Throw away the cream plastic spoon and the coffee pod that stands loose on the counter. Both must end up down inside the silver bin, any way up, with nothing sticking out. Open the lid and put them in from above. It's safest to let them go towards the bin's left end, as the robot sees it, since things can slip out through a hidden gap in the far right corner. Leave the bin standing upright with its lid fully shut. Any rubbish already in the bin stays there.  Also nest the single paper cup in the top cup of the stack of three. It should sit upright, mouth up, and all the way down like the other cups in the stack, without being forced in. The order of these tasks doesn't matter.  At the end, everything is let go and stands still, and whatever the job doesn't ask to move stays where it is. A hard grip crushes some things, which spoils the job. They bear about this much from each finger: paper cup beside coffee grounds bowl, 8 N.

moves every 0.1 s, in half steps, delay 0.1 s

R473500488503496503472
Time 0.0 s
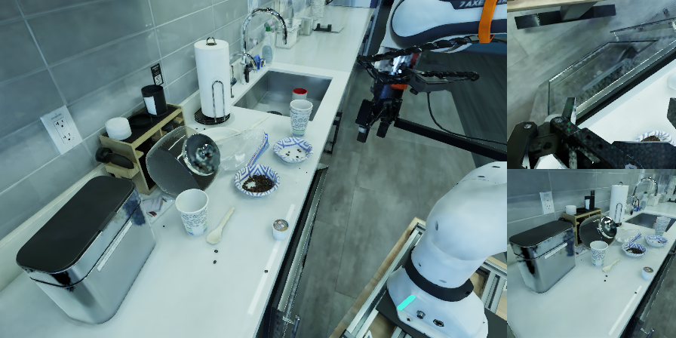C540 R574601398489597478421478443088e633523305

R445498476506492507472
R418498466509490512475
R424498466509492512484
R421498463509492512493
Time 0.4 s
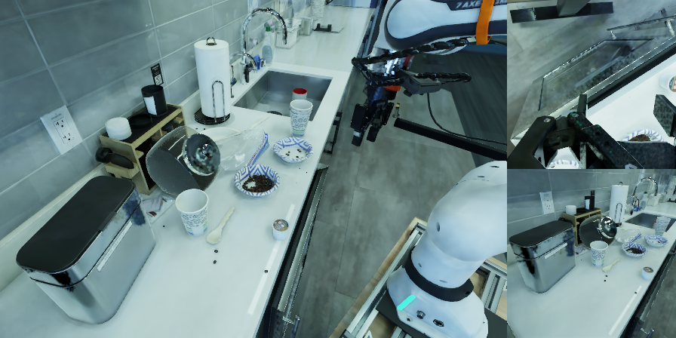C540 R567602396487597479424477440064e633523305

R419496461509492514500
R410496457510492516500
R425496462509494514500
R423496461509494514500
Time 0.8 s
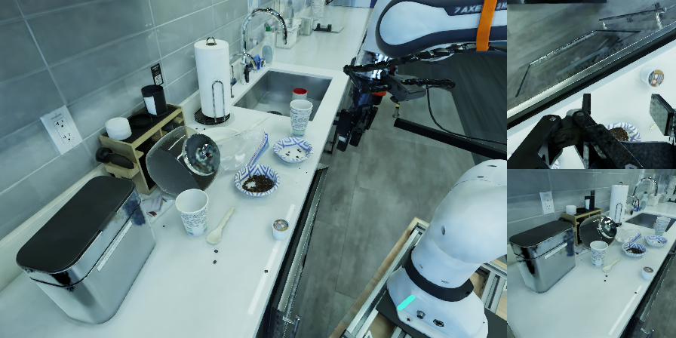C540 R554601390483597482429475434060e636524305

R421496461509494514500
R410496457512494516500
R425498462509496512500
R425498460509494512500
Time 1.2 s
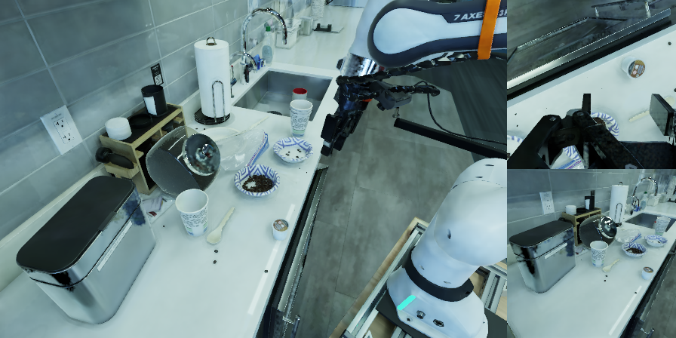C540 R543601385478597486434475429060e638525306

R421496461509494514500
R412496459509492514500
R428496464509494512500
R425498462509494510500
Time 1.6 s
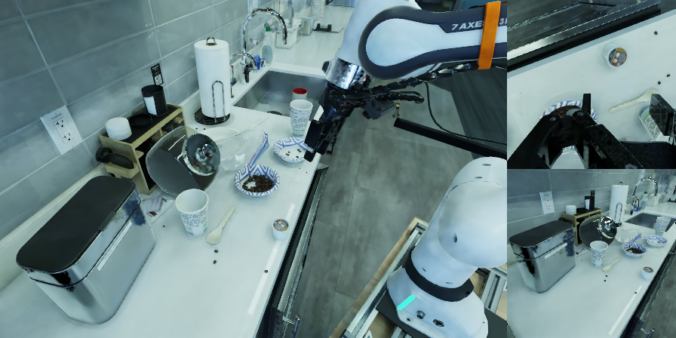C540 R532600380473596489439475425060e639525307

R420498463509494512500
R408500460509494512500
R424502466507494511500
R422502467507494511500
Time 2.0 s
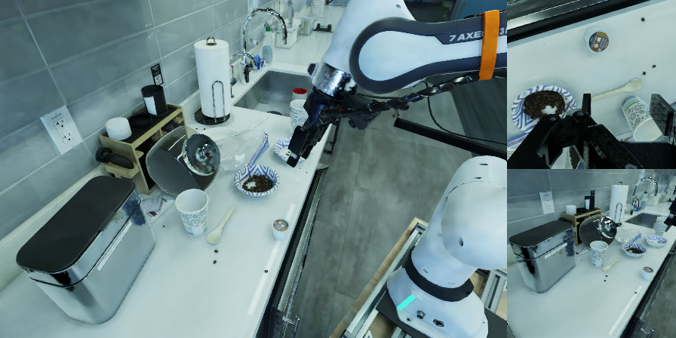C540 R521600375469595493444476420060e638523310

R418500466507494511500
R409500462509492512500
R422500467506494509500
R420498465506494509500
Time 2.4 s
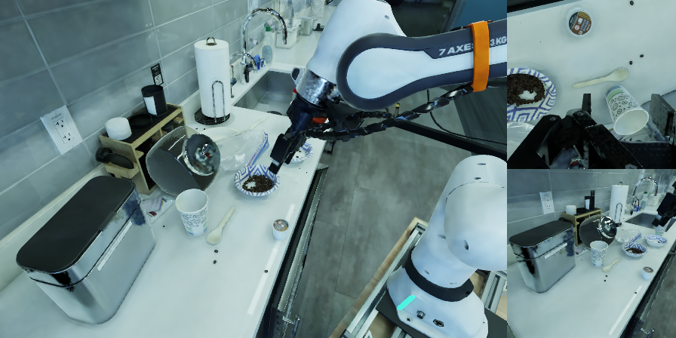C540 R511600371465593496449477417060e636521313

R414494467507494511500
R403490463509492510500
R416492466506494509500
R412492465506492509500
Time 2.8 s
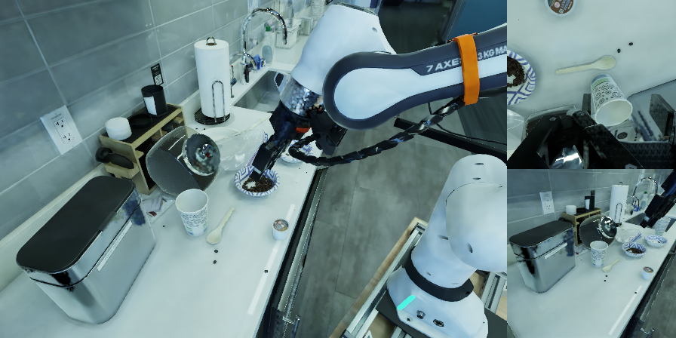C540 R501601366461592499454479414060e632519316

R408492466506492509500
R399492462509492510500
R414494467506494509500
R412494465506494509500
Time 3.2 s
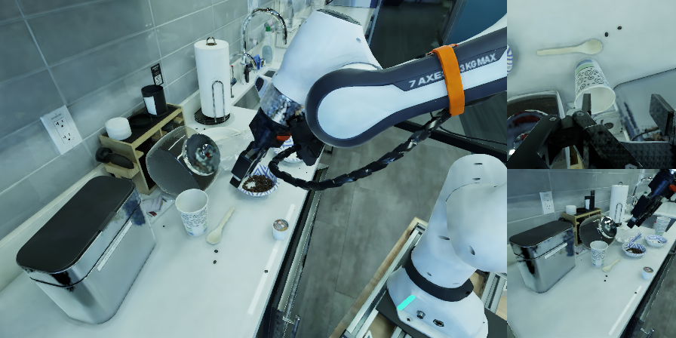C540 R489600362457590502459482411060e626516319

R408494466508492508500
R401492462509492510500
R414494467508492508500
R413496469508492508500
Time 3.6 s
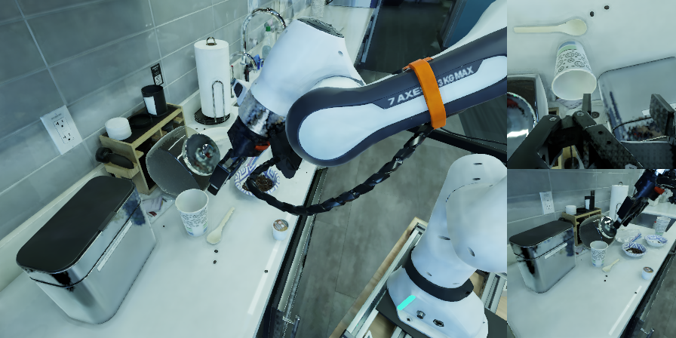C540 R476600355452587504464485408060e617513321

R409496470510492508500
R400494466512492509500
R414494473510494506500
R412494473510494506500
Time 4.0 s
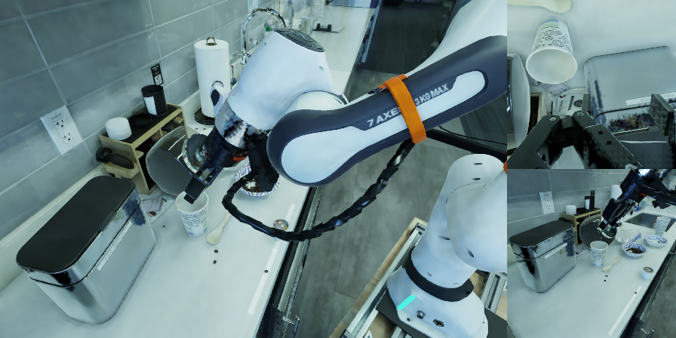C540 R467599351448585506469488406060e610512323

R408494474512494507500
R401492474512494509500
R414494475510494508500
R421496477508494506500
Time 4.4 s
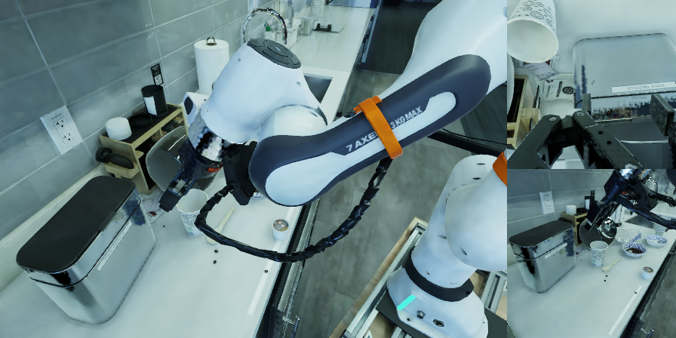C540 R454599345445583510474494404060e600512325

R428494482506496507500
R435492484506496507500
R441492487506498507500
R450492489503498505500
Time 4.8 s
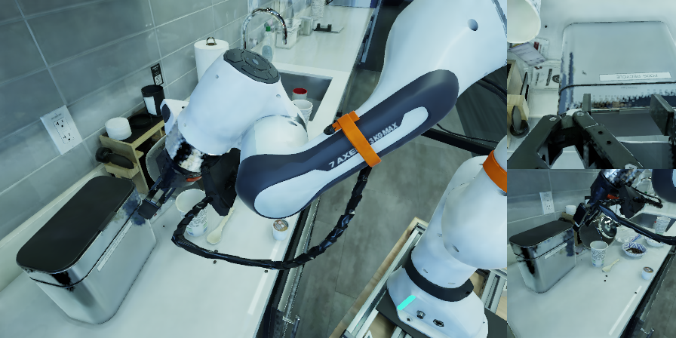C540 R446599343443581512477498403060e593512328

R457492492503498505500
R463492492
R466492494
R468492493503500503500
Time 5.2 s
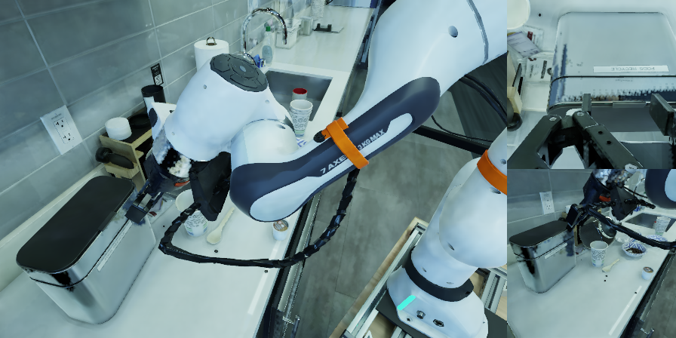C540 R442599341442580512478499403060e589512330

R470490493
R474492496
R479492499
R484492502
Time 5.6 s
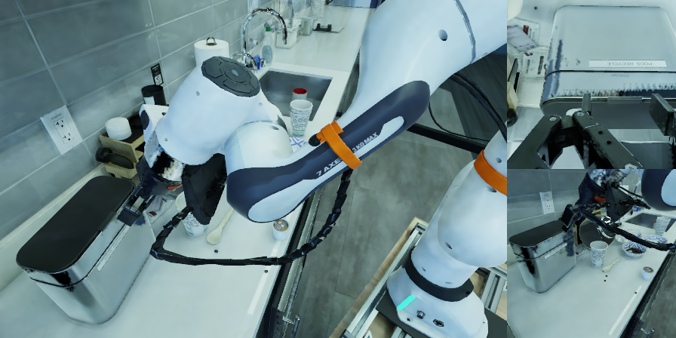C540 R439599340441580513478500402060e587512331

R488492503
R490492502
R492492502
R494494501
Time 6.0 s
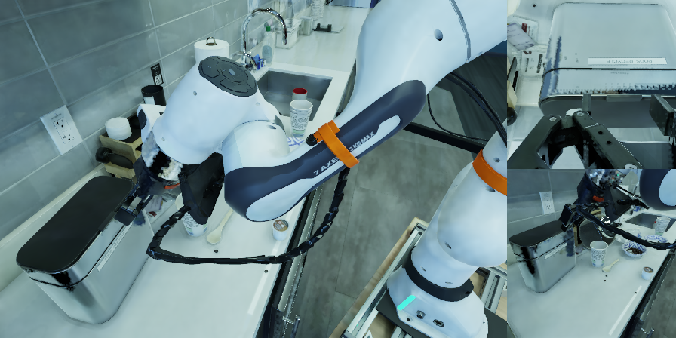C540 R438599340440579513478500402060e586513332

R496498501
hold
hold
hold
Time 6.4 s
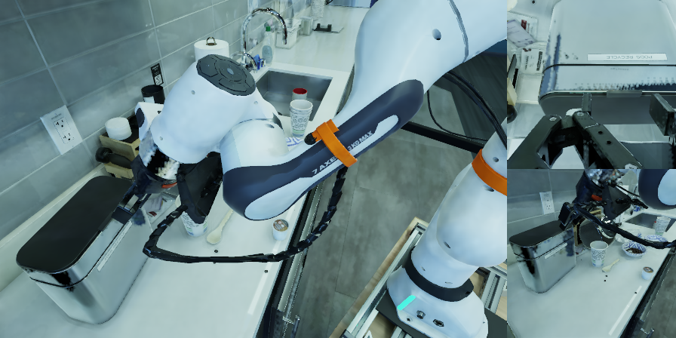C540 R438598340440579513478499402060e586513332

hold
hold
hold
R483520488500500500460
R465540475500500500460
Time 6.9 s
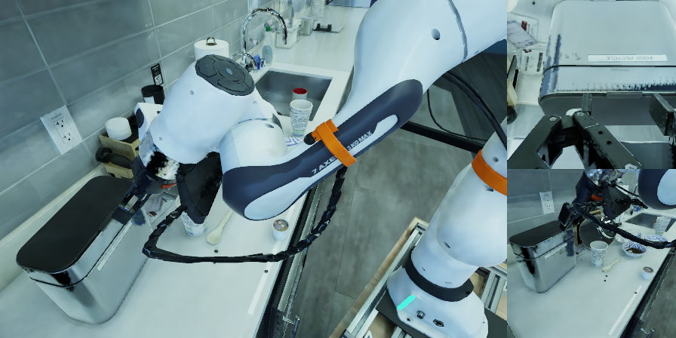C540 R438599340440579514478500403058e584513333

R465538475500500500460
R467558483496500501460
R474572494496500501461
R475568500496500501470
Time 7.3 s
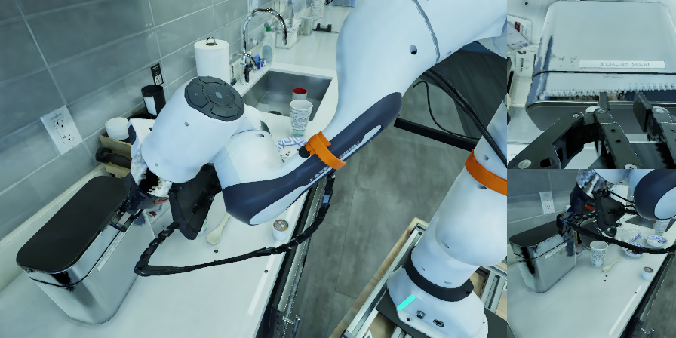C540 R434606338441579516477502403021e579515338

R473560498494498501479
R468536495494496501488
R465518490495496503500
R468504487497496503500
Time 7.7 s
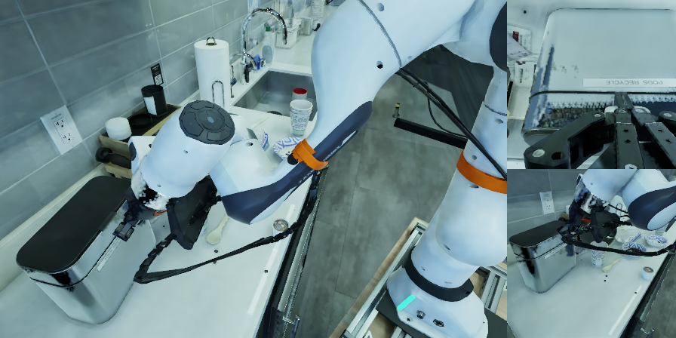C540 R431613340441579516476501403000e573517344

R473498488
R481494488
R486490491
R492486492
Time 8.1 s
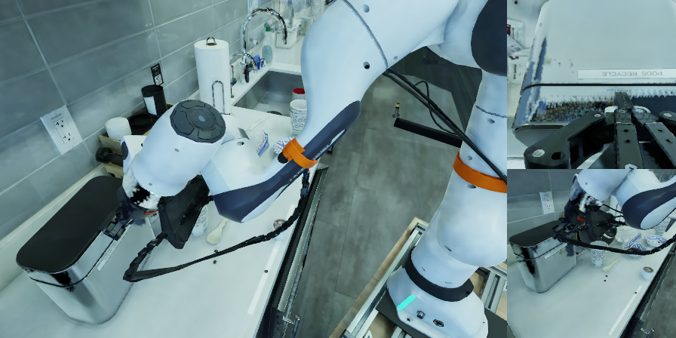C540 R428612339440579515476500403000e571518345

R494480491
R492472492
R492466492
R492456494
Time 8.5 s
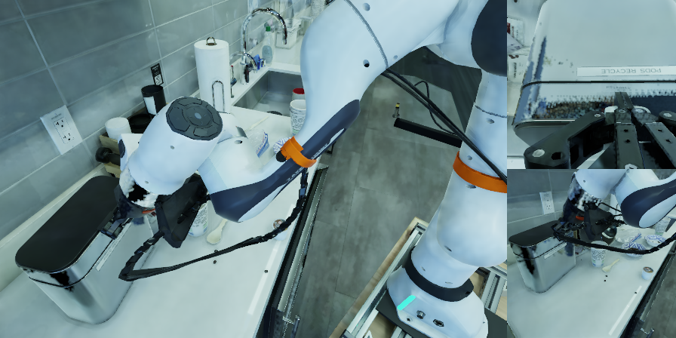C540 R427611339441579515476500403000e571518345

R493450496
R487434499501496506500
R484426502505496511500
R479422505505498513500
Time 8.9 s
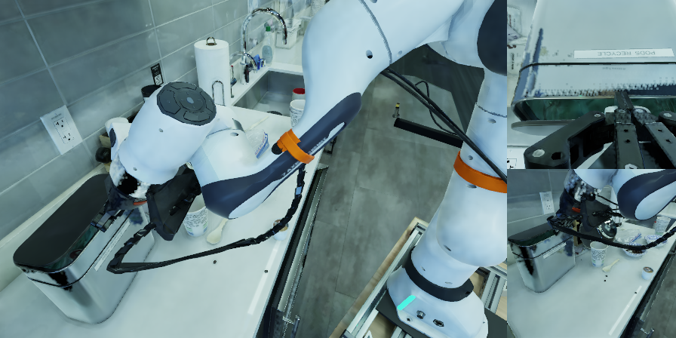C540 R424603339439578514476499403000e572517344

R473420506505496513500
R459422510505496513500
R447424512505496513500
R431436514505496513500
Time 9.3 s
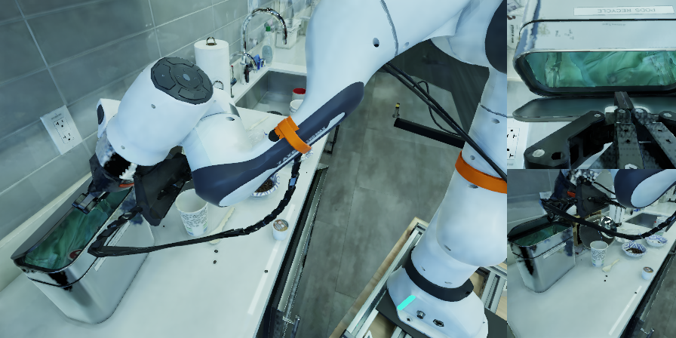C540 R419592341433573516476499403000e572517344

R419448515505496513500
R434472507504496509500
R427488505502496508500
R427496503502496508500
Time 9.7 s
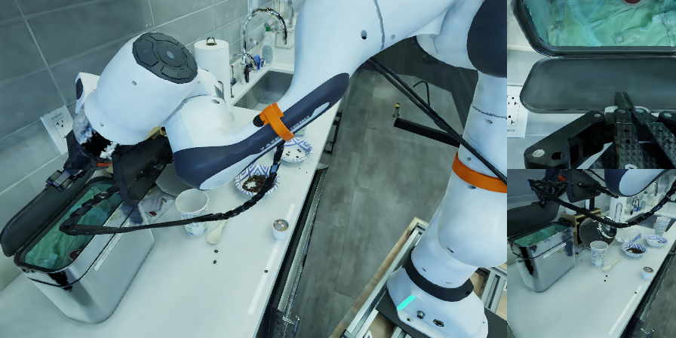C540 R410584344429568518476500403000e568520347

R432498499500496508500
R436504499499498506500
R442508497499498506500
R450508495501498506500
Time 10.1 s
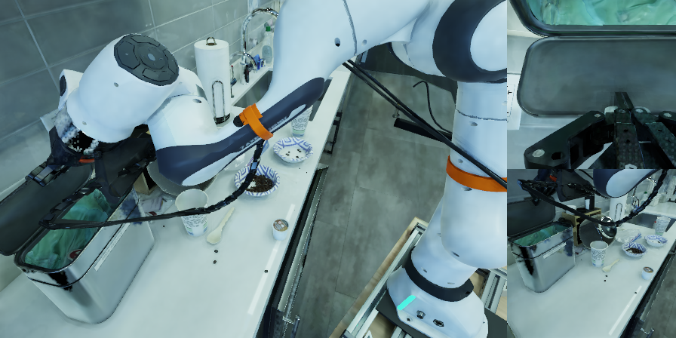C540 R402583346426565518476500403000e562523350

R455508494
R467508491
R471508490501498504500
R475508489
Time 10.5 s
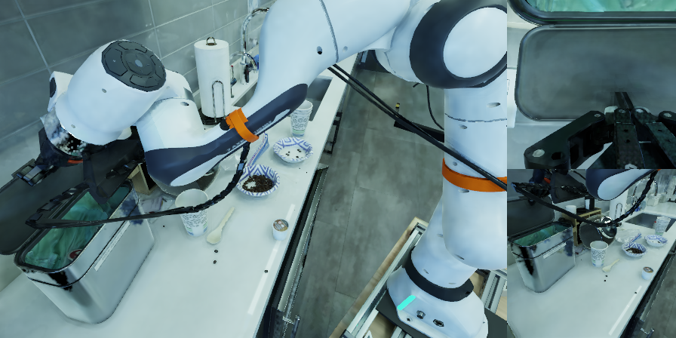C540 R397583347425564518476500403000e558526351

R475510489
R475510489501496504500
R475510489
R481510488
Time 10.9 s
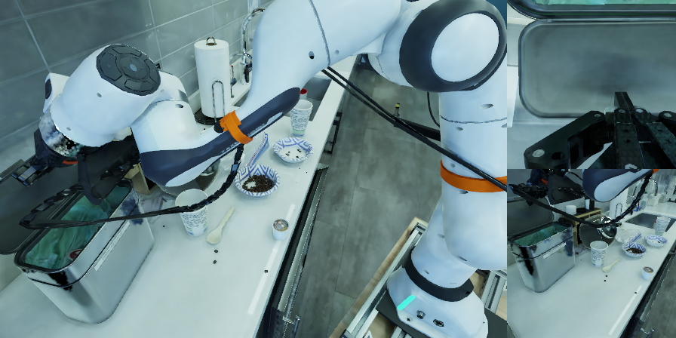C540 R395584348424563519476500403000e556528352

R486508485
R490506484
R494504483
R494504483
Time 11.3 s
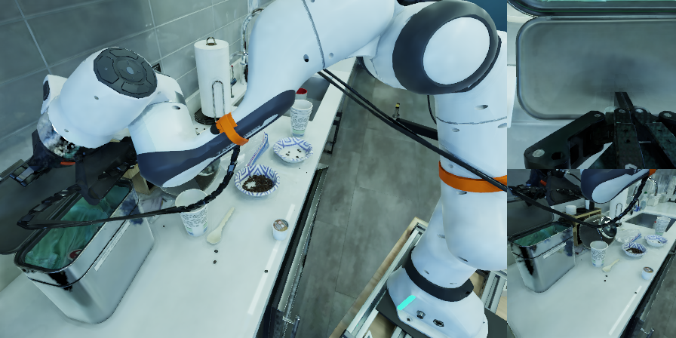C540 R393584348424562519476500403000e555529352

R496504484
R497504488
R497502495
hold
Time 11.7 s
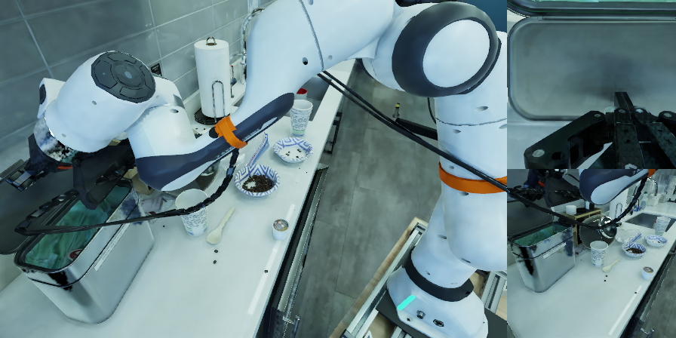C540 R393585346424562518477500403000e554529351

hold
hold
hold
hold
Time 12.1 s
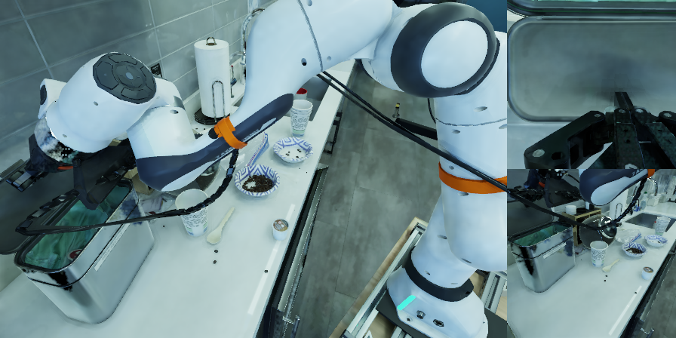C540 R393585346423562517478500403000e554529351

R531498493493506497540
R560498486486510495540
R590498479480516494540
R589498483484512493540
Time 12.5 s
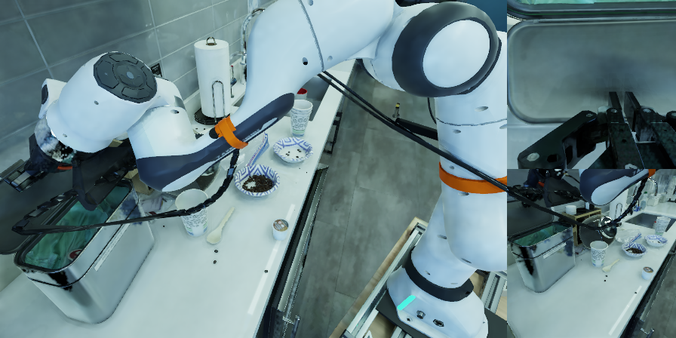C540 R394585345424563516475494403020e556527350

R605498486484516492538
R618500487483518490530
R630502484481520488521
R612504488486516491513
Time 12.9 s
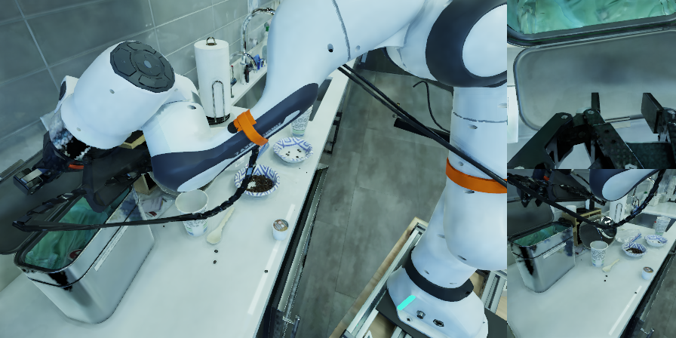C540 R404583342426566515468486406054e564522347

R618510495483518490500
R622520502479520489500
R619524507479520489500
R623532518476522487500
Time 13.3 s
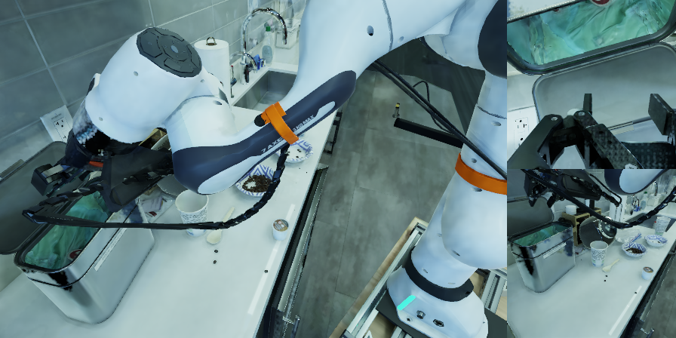C540 R416584340430570512460475412059e573517342

R625538526472524486500
R602534525481518488500
R597540537479520489500
R595548546474522487500
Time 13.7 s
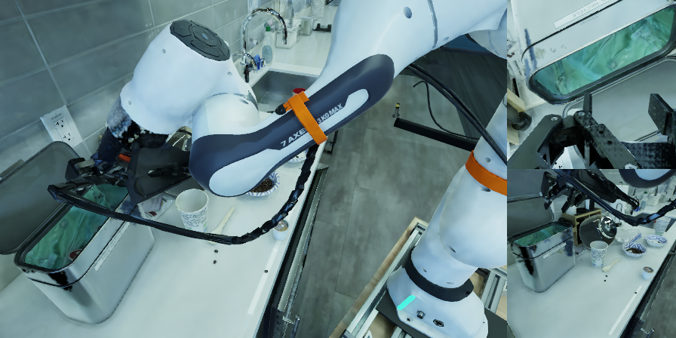C540 R427587343435575509449465421059e581514337

R577542539481516490500
R578546543479518489500
R580550543474520486500
R569544531478516487500
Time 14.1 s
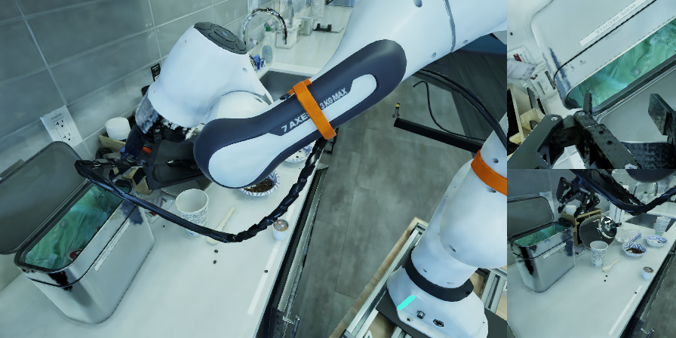C540 R434592349438578505441458431059e585513335

R574548534476516485500
R580552535471518482500
R571542524478514485500
R575544530476516483500
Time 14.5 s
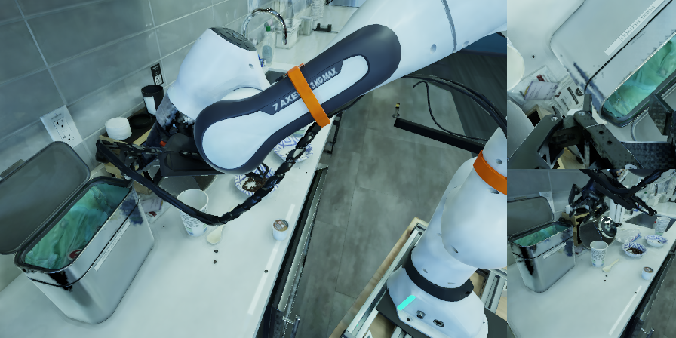C540 R440598356442581501432452444059e587512335

R579548531471518482500
R570540519478514485500
R573544524476516483500
R576548525471520482500
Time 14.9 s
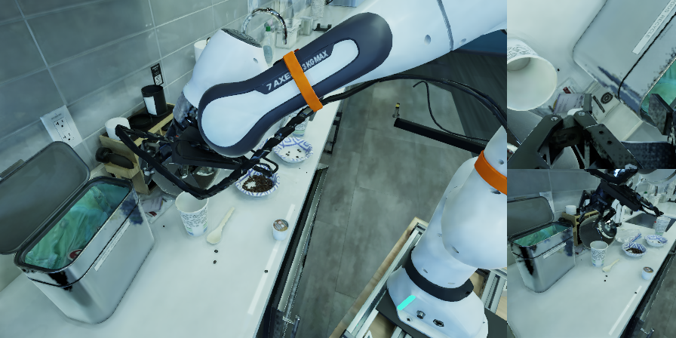C540 R447603363447585496424450458059e588512335

R568540517476516483500
R572544526473518482500
R574548528469522481500
R564540518474518484500
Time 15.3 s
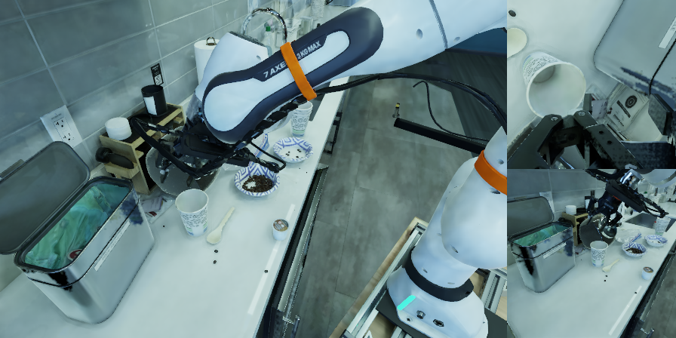C540 R455610369453588490417452473059e588512337

R567546523473522482500
R568552525468524479500
R557544513474520484500
R558550521471522482500
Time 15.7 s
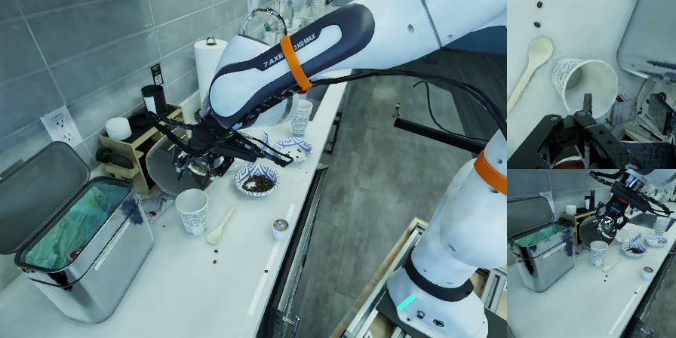C540 R462615375458590485411456488059e588512339

R561554523468526479500
R550544513473520482500
R554550518471522480500
R554552522468526479500
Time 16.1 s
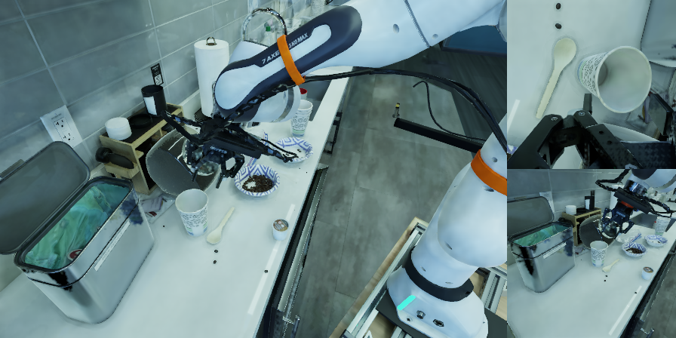C540 R469622381463591480407463502059e586513342

R544540512473520482500
R541542517473522482500
R536538514473520482500
R536538512473520482500
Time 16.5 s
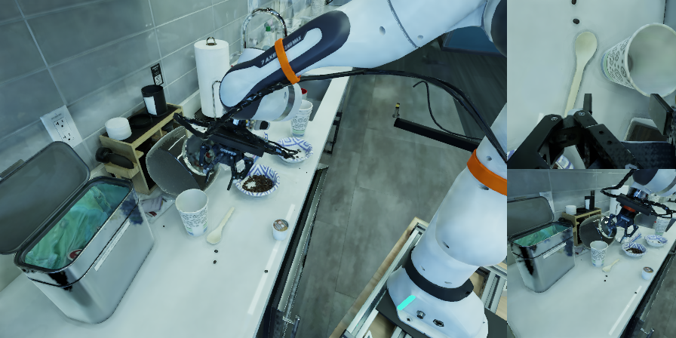C540 R474628385468591475405471515059e584514345

R526526506478514487500
R524524505482512486500
R520520499483510488500
R522518499485510487500
